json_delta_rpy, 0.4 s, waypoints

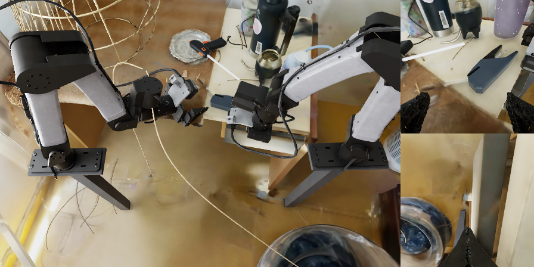R 90 -148 -29, 1 12 -99, 98 -21 -1, 0. L 182 23 53, 45 -82 -36, -89 -44 -12, 90. Camera -280 5 748, 44 1 -90, -1 -100 -2

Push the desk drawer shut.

{"right": {"position": {"x": 14.3, "y": 17.4, "z": 57.7}, "rotation": {"roll": -2.7, "pitch": -3.4, "yaw": -8.7}}, "left": {"position": {"x": 0.0, "y": 0.1, "z": -0.2}, "grip": 0.96}}
